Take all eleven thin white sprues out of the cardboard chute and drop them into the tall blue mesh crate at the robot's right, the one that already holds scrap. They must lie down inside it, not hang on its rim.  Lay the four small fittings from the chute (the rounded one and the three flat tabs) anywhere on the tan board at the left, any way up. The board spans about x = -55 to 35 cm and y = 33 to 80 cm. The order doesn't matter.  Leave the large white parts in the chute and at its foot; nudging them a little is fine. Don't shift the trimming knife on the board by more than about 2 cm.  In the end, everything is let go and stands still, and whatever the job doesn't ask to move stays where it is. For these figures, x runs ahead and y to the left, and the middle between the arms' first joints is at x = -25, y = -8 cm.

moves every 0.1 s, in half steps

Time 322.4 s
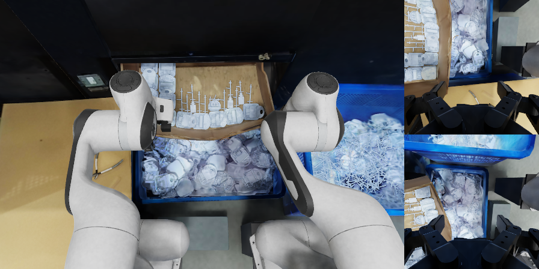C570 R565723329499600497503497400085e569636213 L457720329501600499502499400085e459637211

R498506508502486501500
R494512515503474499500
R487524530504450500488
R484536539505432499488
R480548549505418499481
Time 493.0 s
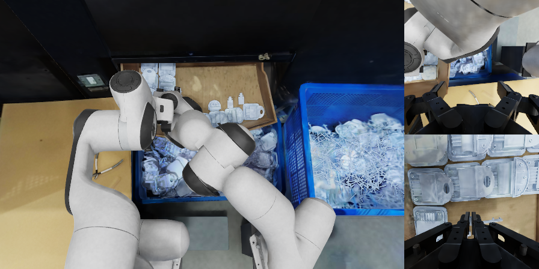C570 R468806406500588548512452587004e509683299 L457720329501600499502499400085e459637211

hold
R500504504
R500504504
R498504503
R498504503
R498504503
R498504503
R498504503
R498504503
R498504503
R498504503
R498504503
R498504503
R498504503
R496504502
R496504502
R495504501
R496504502
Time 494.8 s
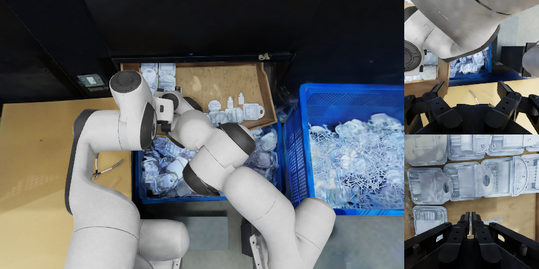C570 R468806406500587548513452587004e510683299 L457720329501600499502499400085e459637211

R496502502
hold
hold
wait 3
R508484482497496498496
R516466465493490496496
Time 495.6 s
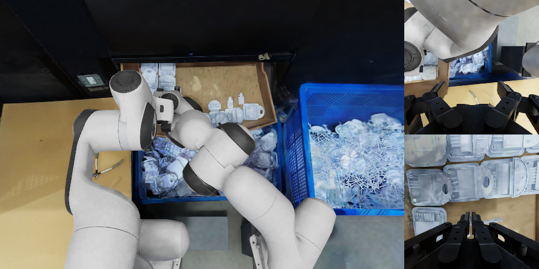C570 R468806407500587549512452587004e510682299 L457720329501600499502499400085e459637211

R533434433485482494496
R548402403477476491496
R573376381471472490496
R593362367470470487496
R619366366469474489496
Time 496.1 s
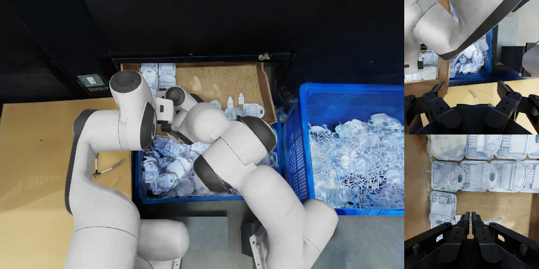C570 R474792397497592539499461592004e520666297 L457720329501600499502499400085e459637211

R637376367471480490496
R656398378475492492496
R666414392480504495496
R673428405481510496496
R675438413483512497496
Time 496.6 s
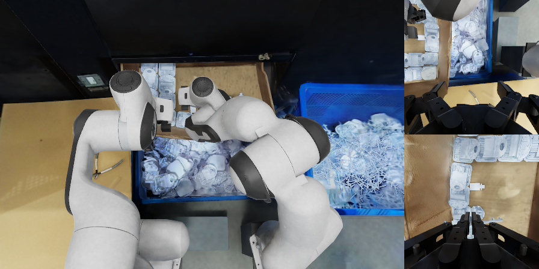C570 R500776385498596528499472596004e541644289 L457720329501600499502499400085e459637211

R673442416485512498496
R671442420484512500496
R667442418484514500496
R663442417486514501496
R660440418485514502496
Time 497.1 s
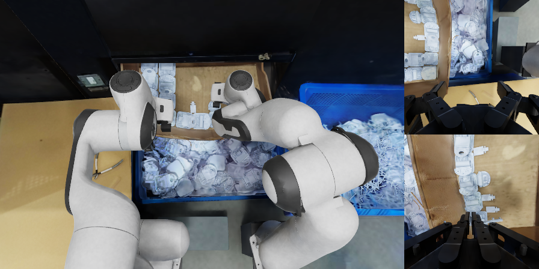C570 R531767379501598522509478597004e556635279 L457720329501600499502499400085e459637211

R657442419485514502496
R659444420485514502496
R658446421486514504496
R656454425485516505496
R654462428485518505496
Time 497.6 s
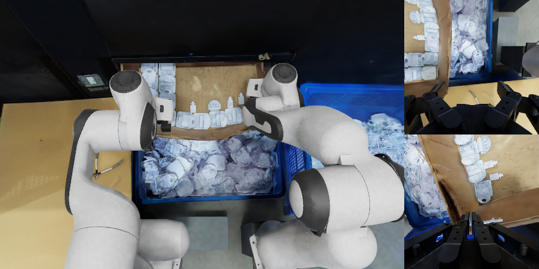C570 R563757373503599515519484597004e567630268 L457720329501600499502499400085e459637211

R653474437490520506496
R651482445492522505496
R650496451495524504496
R647504457495526504496
R646510465497528505496
